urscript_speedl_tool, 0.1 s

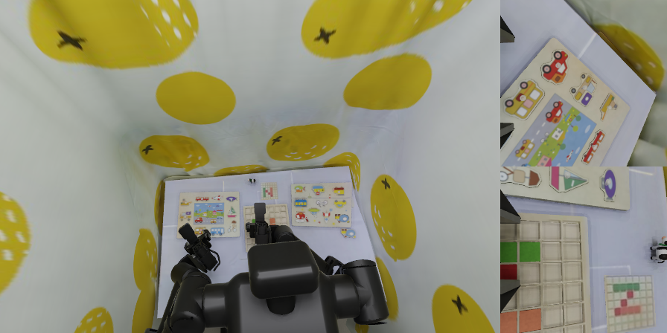R 6 1193 237, -11 91 41, 99 10 5, 57. L -261 1158 172, -36 82 44, 78 0 63, 79. Camera 1249, -2 91 41, 100 2 0

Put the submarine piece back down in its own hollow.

speedl(in_tool([-0.008, 0.004, 0.005, 0.00, -0.03, 0.01]), a=5) # right
rq_move(111) # right
speedl(in_tool([0.000, 0.000, 0.000, 0.00, 0.00, 0.00]), a=5) # left
rq_move(63) # left
